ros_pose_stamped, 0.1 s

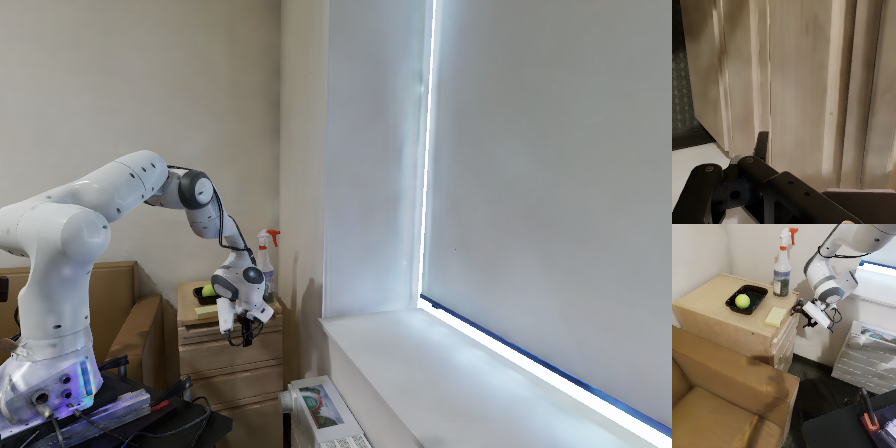R 671 115 -74, 35 44 -83, 54 63 56, 89. Camera -373 -820 533, 88 46 -13, 47 -88 2
pose: {position: {x: 0.6707, y: 0.1155, z: -0.0737}, orientation: {x: 0.327, y: 0.899, z: 0.277, w: 0.093}}
gripper: {position: 0.0891}

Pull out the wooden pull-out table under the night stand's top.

pose: {position: {x: 0.6255, y: 0.0576, z: -0.0727}, orientation: {x: 0.335, y: 0.913, z: 0.218, w: 0.079}}
gripper: {position: 0.0888}
